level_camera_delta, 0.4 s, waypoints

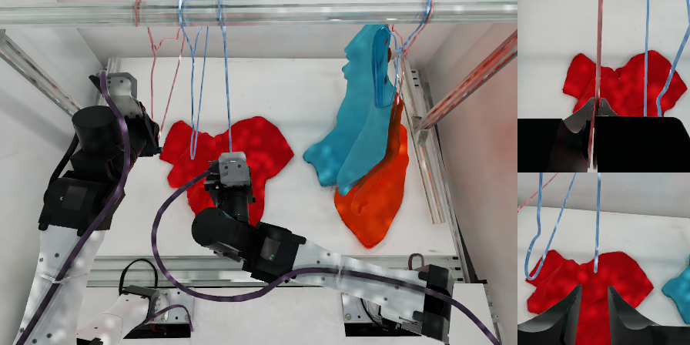R -49 579 229, -8 15 99, 100 0 8, 28. L -214 556 305, 7 47 88, 99 -10 -2, 4. Camera 900, 1 94 35, 100 -1 0

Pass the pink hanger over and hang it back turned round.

R500500500500500500499 L491503497499494501496
